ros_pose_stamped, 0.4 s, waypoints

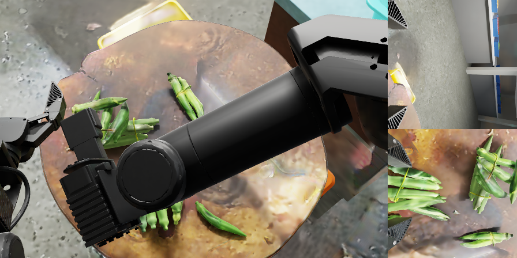R 365 36 219, 27 -21 -94, 17 -95 26, 79. L 580 214 294, 94 -17 -29, -18 -98 0, 108. Camera 148 11 957, 39 -9 -92, -21 -98 0
right_pose: {position: {x: 0.3655, y: 0.0365, z: 0.2185}, orientation: {x: 0.980, y: 0.102, z: 0.124, w: 0.120}}
right_gripper: {position: 0.0786}
left_pose: {position: {x: 0.5804, y: 0.2137, z: 0.2941}, orientation: {x: 0.800, y: -0.074, z: 0.594, w: 0.054}}
left_gripper: {position: 0.1080}

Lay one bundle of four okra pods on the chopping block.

right_pose: {position: {x: 0.3541, y: 0.0403, z: 0.2196}, orientation: {x: 0.980, y: 0.104, z: 0.116, w: 0.124}}
right_gripper: {position: 0.0793}
